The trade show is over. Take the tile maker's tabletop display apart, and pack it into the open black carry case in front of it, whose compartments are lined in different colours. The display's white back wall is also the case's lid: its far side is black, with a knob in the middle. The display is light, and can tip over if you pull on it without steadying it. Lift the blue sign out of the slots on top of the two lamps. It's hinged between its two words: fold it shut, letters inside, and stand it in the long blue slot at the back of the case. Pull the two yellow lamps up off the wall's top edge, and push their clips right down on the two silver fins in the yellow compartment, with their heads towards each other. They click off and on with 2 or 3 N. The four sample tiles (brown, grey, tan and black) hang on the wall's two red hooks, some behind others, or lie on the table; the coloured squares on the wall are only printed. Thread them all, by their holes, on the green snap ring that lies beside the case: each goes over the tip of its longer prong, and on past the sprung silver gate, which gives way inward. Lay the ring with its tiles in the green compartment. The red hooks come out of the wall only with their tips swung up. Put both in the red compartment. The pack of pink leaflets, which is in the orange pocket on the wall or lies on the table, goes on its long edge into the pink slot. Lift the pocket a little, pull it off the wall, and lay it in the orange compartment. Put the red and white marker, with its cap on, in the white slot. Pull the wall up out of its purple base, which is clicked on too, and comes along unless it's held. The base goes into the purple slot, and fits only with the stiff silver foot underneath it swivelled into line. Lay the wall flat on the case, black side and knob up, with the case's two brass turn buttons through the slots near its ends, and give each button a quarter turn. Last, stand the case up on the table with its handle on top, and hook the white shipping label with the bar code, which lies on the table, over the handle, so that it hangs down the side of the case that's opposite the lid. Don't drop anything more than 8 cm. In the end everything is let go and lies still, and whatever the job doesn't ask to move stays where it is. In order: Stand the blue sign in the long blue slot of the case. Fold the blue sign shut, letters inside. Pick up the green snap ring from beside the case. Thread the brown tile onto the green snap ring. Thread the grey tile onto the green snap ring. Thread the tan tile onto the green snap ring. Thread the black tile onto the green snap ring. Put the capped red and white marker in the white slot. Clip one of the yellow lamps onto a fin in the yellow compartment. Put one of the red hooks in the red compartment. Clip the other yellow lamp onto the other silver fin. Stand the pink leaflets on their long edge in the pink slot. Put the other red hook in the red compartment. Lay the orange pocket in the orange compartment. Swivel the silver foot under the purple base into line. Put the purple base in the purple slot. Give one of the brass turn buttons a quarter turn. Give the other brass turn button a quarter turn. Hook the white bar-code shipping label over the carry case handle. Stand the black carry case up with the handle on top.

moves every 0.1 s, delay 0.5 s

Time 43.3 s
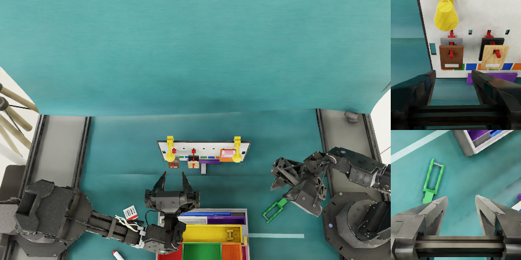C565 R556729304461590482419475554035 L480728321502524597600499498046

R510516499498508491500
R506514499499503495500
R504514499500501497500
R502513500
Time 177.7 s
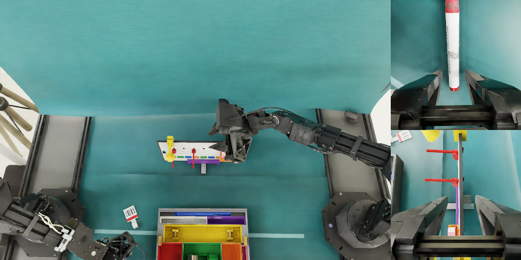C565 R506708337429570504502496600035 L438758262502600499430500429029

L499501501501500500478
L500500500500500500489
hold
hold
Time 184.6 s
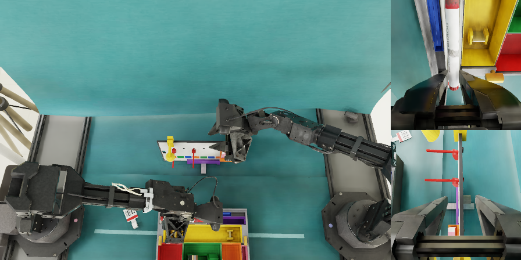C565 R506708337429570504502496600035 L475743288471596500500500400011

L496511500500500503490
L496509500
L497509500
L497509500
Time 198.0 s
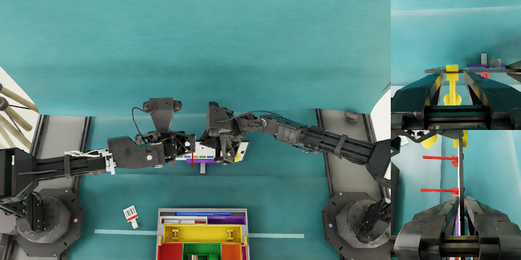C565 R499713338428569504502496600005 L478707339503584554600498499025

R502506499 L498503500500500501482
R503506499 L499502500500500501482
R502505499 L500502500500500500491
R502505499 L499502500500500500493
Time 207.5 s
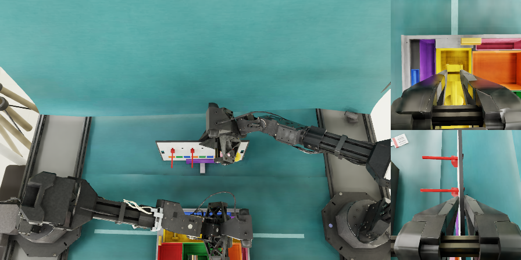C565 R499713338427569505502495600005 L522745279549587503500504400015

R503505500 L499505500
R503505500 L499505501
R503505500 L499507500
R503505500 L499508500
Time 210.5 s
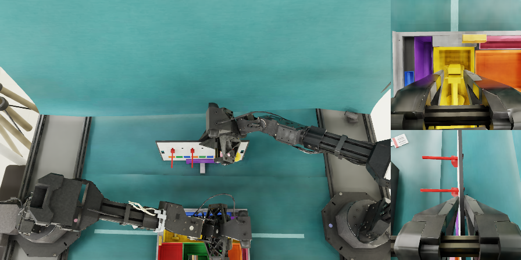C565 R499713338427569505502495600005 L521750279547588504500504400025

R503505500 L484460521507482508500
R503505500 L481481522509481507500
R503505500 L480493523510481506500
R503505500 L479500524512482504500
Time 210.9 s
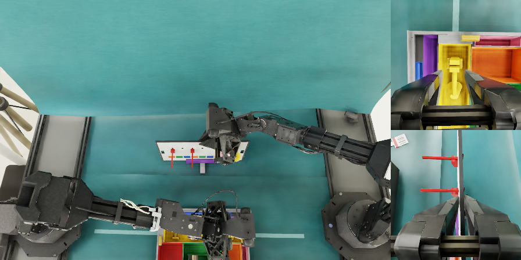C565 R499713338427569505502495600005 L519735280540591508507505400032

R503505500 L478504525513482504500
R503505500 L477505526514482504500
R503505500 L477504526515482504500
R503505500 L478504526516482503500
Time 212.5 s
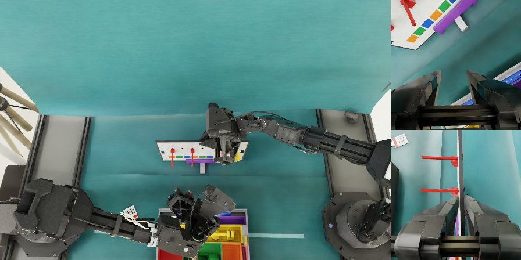C565 R499713338427569505502495600005 L493731306498567574578548459032

R503505500 L491482514521493488500
R503505500 L490487514521494487500
R503505500 L488492515521495487500
R503505500 L486499517520496487500
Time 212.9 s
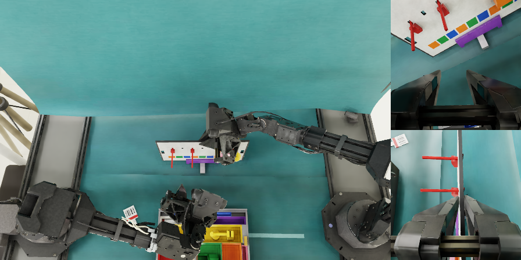C565 R499713338427569505502495600005 L490727310494550586588544480032

R502505499 L486503518520497487500
R503505500 L485505518520500486500
R503505500 L485505517520501486500
R503505500 L486504519518503486500
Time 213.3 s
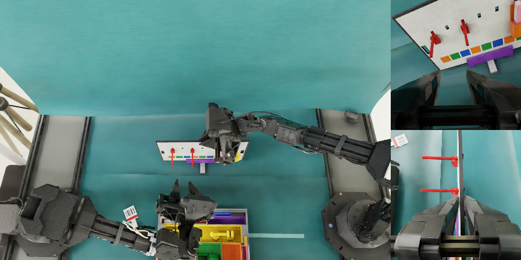C565 R499713338427569505502495600005 L487724314494531595595531496032

R503505500 L487504521517504486500
R503505500 L490501518512503492500
R503505500 L493498518508501498500
R503505500 L496497518504500500500
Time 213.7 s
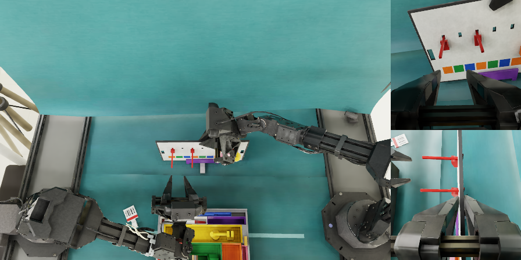C565 R499713338427569505502495600005 L482727318497512599599512501032

R503505500 L496497518503499500500
R503505500 L497497517503498500500
R503505500 L497496515503498500500
R503505500 L497496514
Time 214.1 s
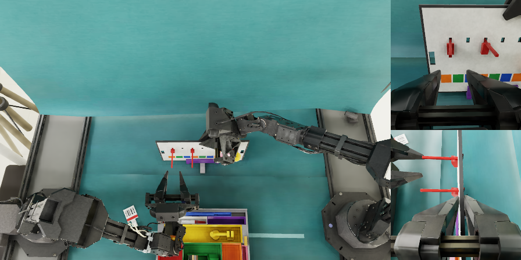C565 R499713338427569505502495600005 L480729322503499600600499497032

R503505500 L497496514
R503505500 L497496515
R503505500 L497496512
R503505500 L497496509
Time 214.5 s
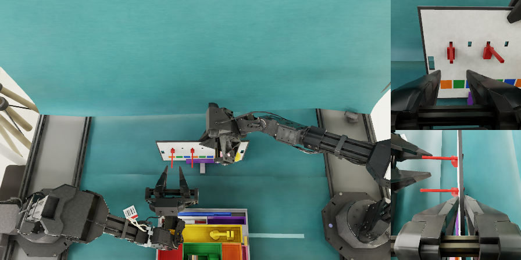C565 R499713338427569505502495600005 L480729326503498600600498497032

R503505500 L497496506
R503505500 L497496505
R503505500 L497496505
R503505500 L497496505
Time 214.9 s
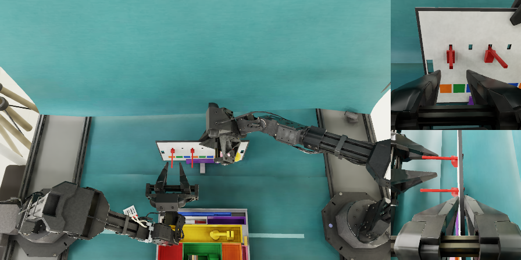C565 R499713338427569505502495600005 L480729329503498600600499497032

R503505500 L497496505
R503505500 L498497503
R503505500 L498498502
R503505500
R503505500
R503505500
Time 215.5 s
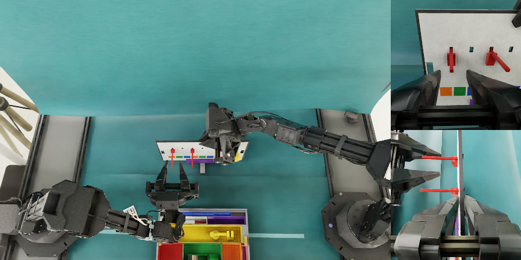C565 R499713338427569505502495600005 L480728330502497600600499498032

R503505500
R503505500 L500499503500500500492
R503505500 L500498506500500500492
R503505500 L500498508500500500495
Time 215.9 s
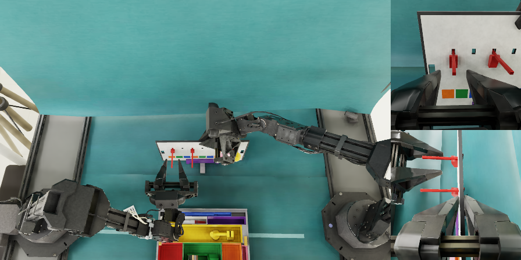C565 R499713338427569505502495600005 L479728331502496600600499498032

R503505500 L500498509
R503505500 L501498506
R503505500 L501497506
R503505500 L501496507
R503505500 L501496508
R503505500 L500497509499501501500
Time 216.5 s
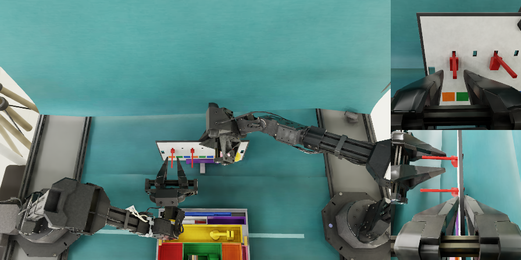C565 R499713338427569505502495600005 L479728333501495600600499499025

R503505500 L500497506
R503505500 L501497505
R503505500 L501497504
R502505499 L501497504
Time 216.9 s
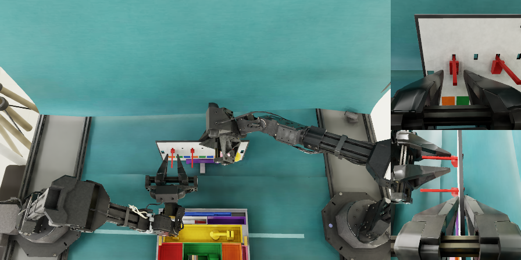C565 R499713338427569505502495600005 L479727335501495600600499499025

R503505500 L500498503
R503505500 L501498501
R503504500 L501498501
R503505500 L501498501
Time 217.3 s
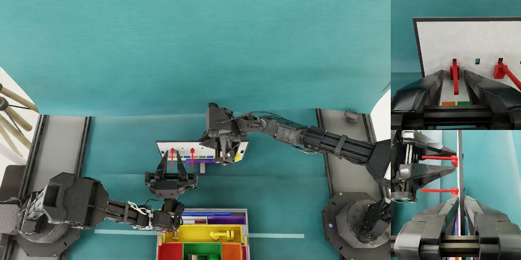C565 R499713338427569505502495600005 L479727337502496600600500498025

R503506499 L501498501
R503505500 L500498501
R503505500 L500498501
R503505500 L500499501500499500475
R503505500 L500500501500499500475
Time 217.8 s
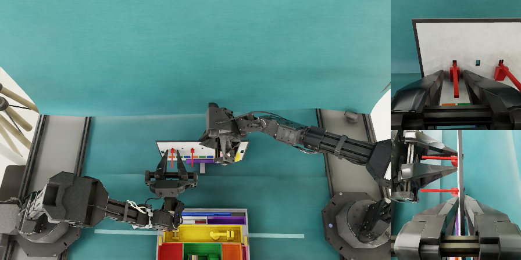C565 R499713338427569505502495600005 L479727338502496600600500498025

R502505499 L500500500500500500488
R502505499 L500500500500500500490
R502505499 L500500500500500500490
R503505500 L500500500500500500490
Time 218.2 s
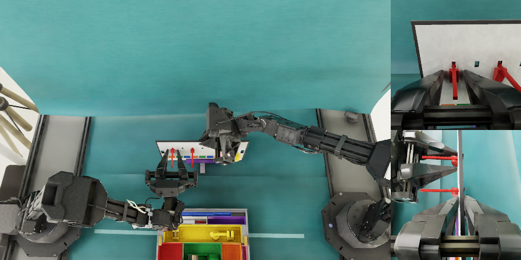C565 R499713338427569505502495600005 L479726338502496600600500498013

R503505500
R503505500
R502505499
R502505499
R502505499 L500498499
R503506499 L500497497
R503505500 L500497497
R503505500 L500498497
R503505500 L500498496494500499490
R502505499 L500497495488500500490
R502505499 L501497495483500500490
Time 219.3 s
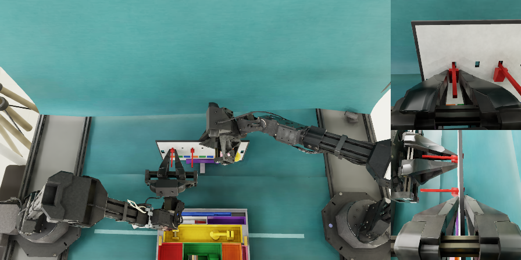C565 R499713338427569505502495600005 L479726338502496600600501498011

R502505499 L500499494482500500490
R503505500 L500499494482500499490
R503505500 L500498495482500499490
R503505500 L501498495482500499490
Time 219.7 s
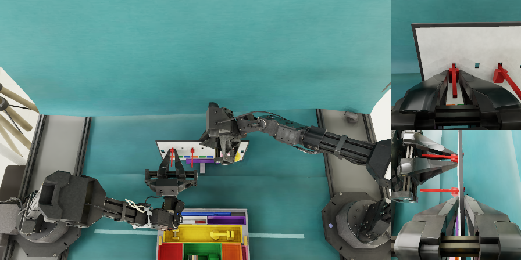C565 R499713338427569505502495600005 L479725338502503600600500498011

R503505500 L501497496482500499490
R503505501 L502497496482500499490
R503505501 L502497497482499499490
R504505502 L502497497482499499490
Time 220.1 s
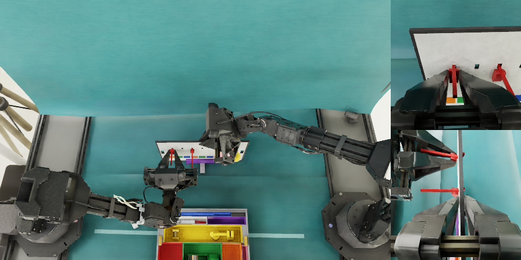C565 R499713338427569504502495600005 L479725337502524597600501498011

R504505502 L502497497482499498490
R504505502 L502497497482499498490
R504505502 L502497498482499498490
R504505501 L502496498482499498490
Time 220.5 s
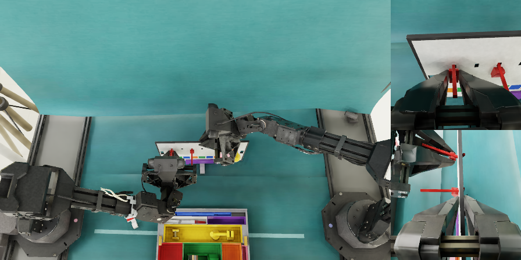C565 R498713337427569504501495600005 L478725336501545589600502498011

R504505501 L503496498482499498490
R504505502 L503497498482499499490
R504505501 L503497499482499499491
R504505502 L502499498483499498491
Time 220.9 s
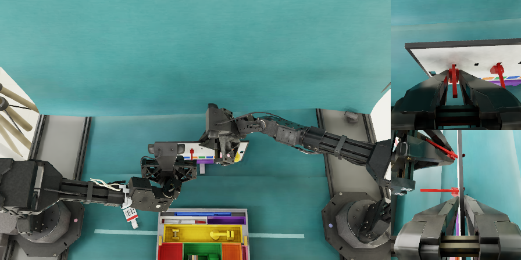C565 R498713337427569504501495600005 L478724335501563577600501498011

R504505501 L503501496485498498491
R504505501 L502503495490498499491
R504505501 L502504493495499499491
R504505502 L502505491
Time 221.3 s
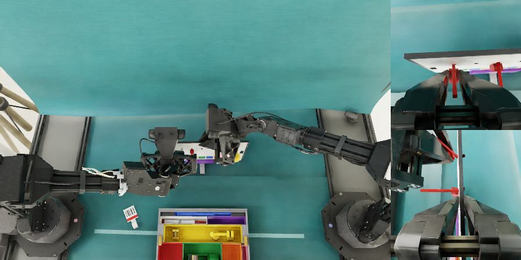C565 R498713337427569504501495600005 L478723335501578562600502497011

R504505502 L502506492
R504505502 L502506491
R504505501 L502507489
R504505502 L502507487
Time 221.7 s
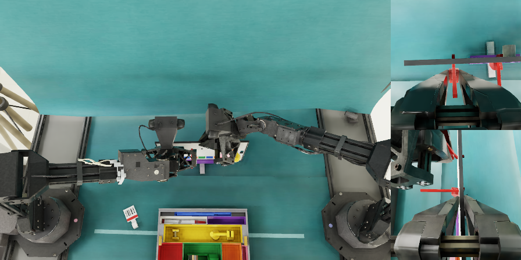C565 R498713337427569504501495600005 L478724334501586552600500499011

R504505501 L502507487
R504505501 L502507488
R504505501 L502505492
R504505501 L503504494
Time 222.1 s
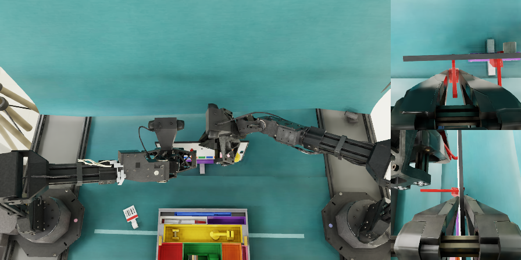C565 R498713337427569504501495600005 L478724332501586551600499499011

R504505501 L503503495
R504505501 L503503495
R504505501 L503503496
R504505501 L503503496
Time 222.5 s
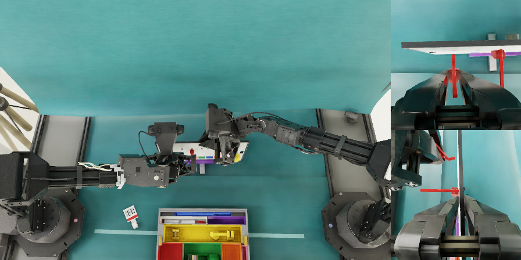C565 R498713337427569504501495600005 L478725330501586551600500499011

R504505501 L502503496
R504505501 L502503497
R504505501 L501502499
R504505501 L500502500
R504505501 L500502500
R504505501 L500502500
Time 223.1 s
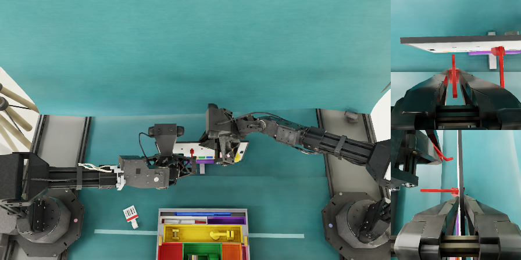C565 R498713337427569504501495600005 L478725329501586551600499499011

R504505502 L500502501
R504505501
R504505501
R504505501
R504505501
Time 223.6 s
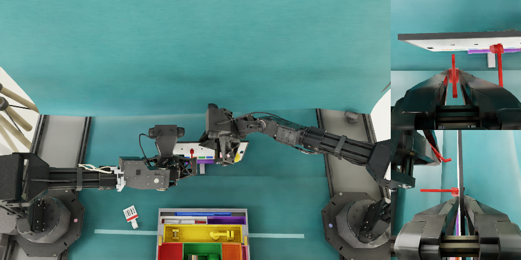C565 R498713337427569504501495600005 L479726329501586551600499499011

R504505501499501499520 L500500485499502501491
R504505501499501499520 L499501470499505503491
R503503502499501499514 L499501466499506503491
R501497503 L499501467499511506491
R500496503 L498501471499515508491
R509485501 L498502472499519510490
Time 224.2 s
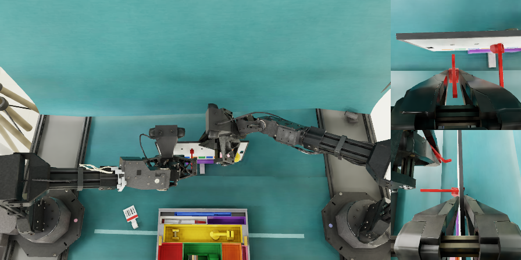C565 R499714337428569504501495600009 L479726328501586551600499498011

R518473500 L498502472499520510490
R516475500 L498501481499513506490
R516473499500506501509 L498502481499513507491
R518471496499511500509 L498502478499516508491
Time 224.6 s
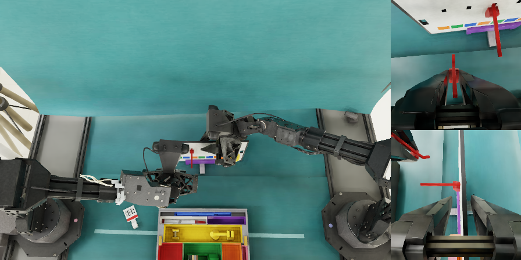C565 R500716337429570504502497600023 L479728316501587549599507486011

R517468494499516500505 L498503473499520510491
R513471492500518499500 L498504471499521511490
R508476491500519498500 L498505471499520511490
R506478491500519498500 L498505472498520511491
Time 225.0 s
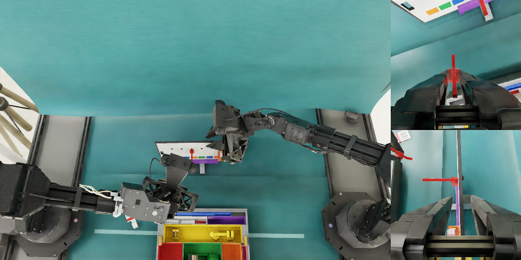C565 R505710338430571505505498600027 L479729309502587548593516467011

R506478493501519498500 L499505471498520510491
R505474494502519499500 L499504471498520510491
R504475495502519499500 L500503471499520510491
R504475494501518499500 L501503470499520510491
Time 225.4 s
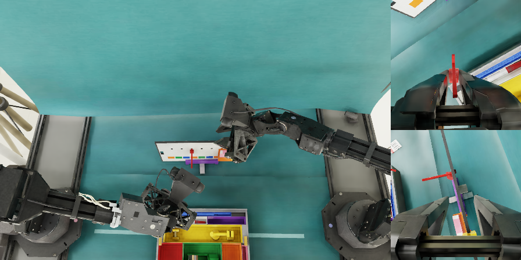C565 R511701337435573519530503595032 L479730299503588547579527445011

R505478495501519499500 L502502471498519509491
R505481496501520499500 L501503470498520510490
R504484495501520499500 L501502471498520510491
R504487495500520499500 L501502470498520510490
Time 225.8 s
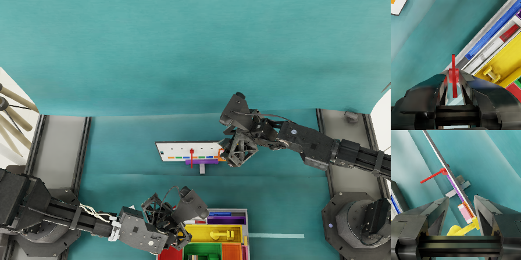C565 R514697335445577533556504583032 L477733290503589545558535427011

R504492495500520498500 L502502470498519509491
R504494495500520497500 L501502470498519509490
R504497495500520497500 L501511474498516507491
R504499495499520497500 L501520480499512506491
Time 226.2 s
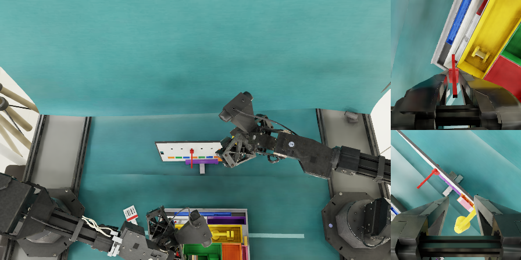C565 R517693333458579545577504564032 L477734280502590544533541415011

R501498497500512498500 L502516488499507503491
R502497497500512499500 L503506493499503501491
R503498497500517499500 L502500497
R504502497499520498500 L502498497
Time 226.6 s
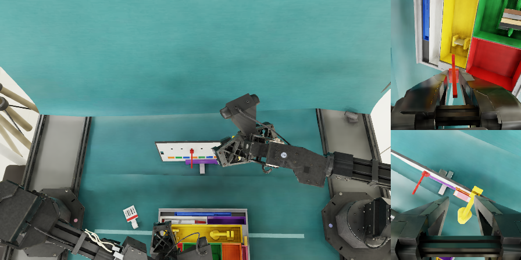C565 R520693332474582551591503541032 L477737271501591542507542410011

R504505498499520497500 L502498497
R502508502500513498500 L502497497
R499508505502506499500 L501498497
R498506507502502500500 L501499498
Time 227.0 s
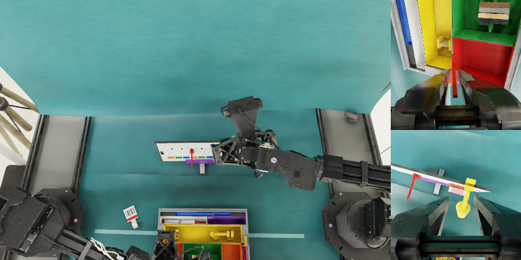C565 R522694331487584553598502520032 L477741268500591542500542409011

R498506507
R500507508
R501508508502501499500
R501508507
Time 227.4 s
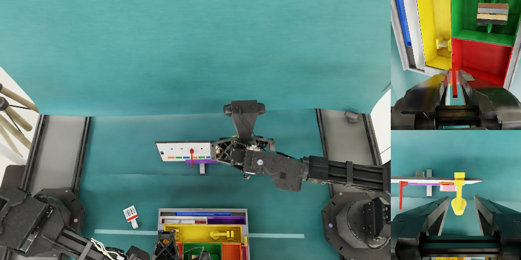C565 R524697330499585552600499502032 L477741268500591542500542409011

R501507508502502499500
R501505506
R501502505
R501500504
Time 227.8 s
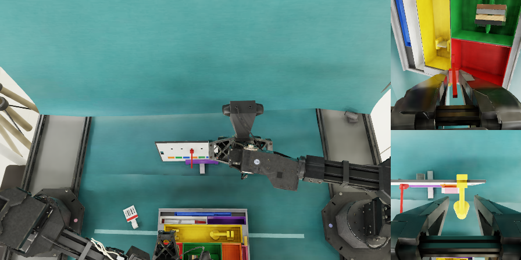C565 R523699332499585552600500501032 L477741268501591542500542409011

R502500504
R502500504
R501499504
R501499502
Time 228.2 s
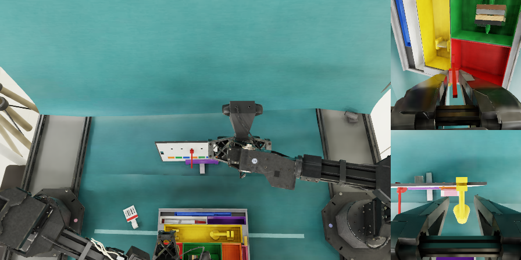C565 R523701333500585552600500500032 L477741268501591541500541409011

hold
hold
hold
hold
L500509501
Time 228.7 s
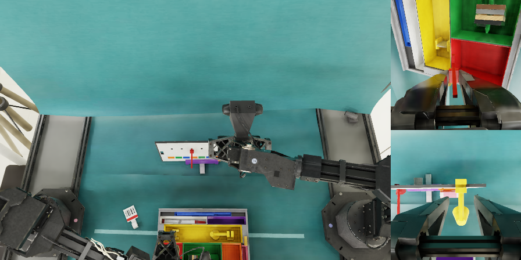C565 R523701333500585553600500500032 L477741268501591541500541409011

L500518501
L498525502
L497525502
L496520503
L496517503
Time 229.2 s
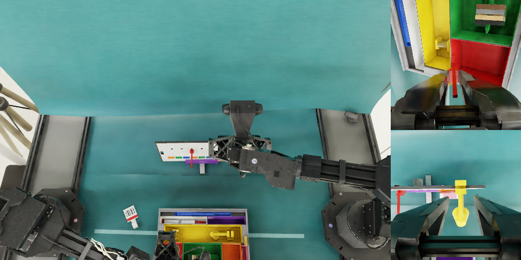C565 R523701334501584554600500500032 L478741267501591541500541409011

L496515503
L496514503
L496513504
L495512504
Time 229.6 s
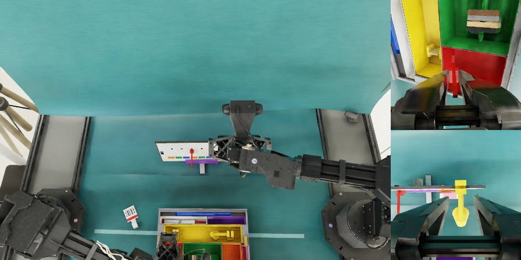C565 R523701334501584554600500500032 L478748267502591541499541409011

L495510504
L495509503
L496509503
L496507503
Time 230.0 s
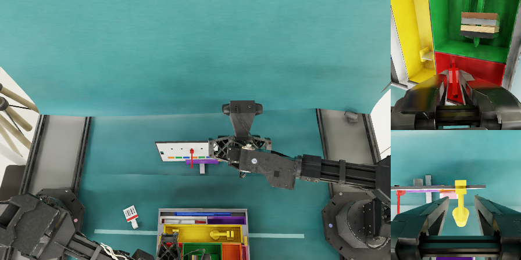C565 R523701334501584554600500500032 L478752267502591541499541409011

L496505503
L496504503
L495504503
L495504503
